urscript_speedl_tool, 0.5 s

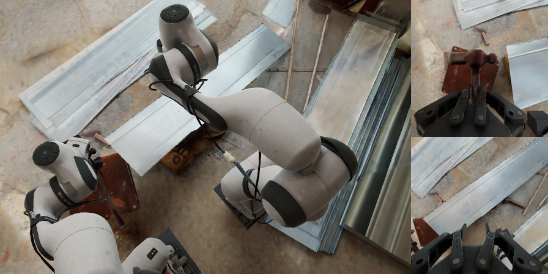R -86 798 465, -4 100 1, 98 4 19, 54. L -444 961 186, -9 99 5, 82 5 58, 23. Camera 1343, 0 94 33, 100 0 0

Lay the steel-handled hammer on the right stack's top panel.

speedl(in_tool([0.016, -0.085, -0.002, 0.08, -0.57, 0.61]), a=5) # right
rq_move(102) # right
speedl(in_tool([0.040, 0.213, -0.094, -0.13, 0.05, 1.07]), a=5) # left
rq_move(254) # left
